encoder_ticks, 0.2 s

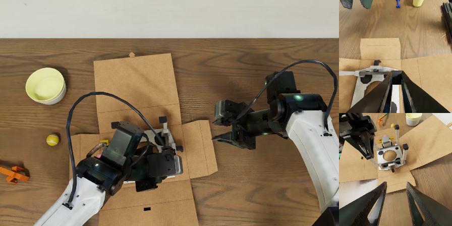R joints 1 107 85 -63 -48 -81, 364 -120 154, 4 74 -67, 99 -11 -7, 41. L joints -28 89 53 -24 36 47, 271 7 109, 10 -69 -72, -99 -13 -1, 17. Camera 151 3 818, 37 0 -93, 1 -100 0
2060,3270,3013,1337,1504,1131,41,1732,3060,2651,1773,2453,2581,17

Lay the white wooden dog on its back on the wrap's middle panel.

2060,3270,3013,1337,1504,1131,40,1731,3060,2652,1773,2454,2580,50
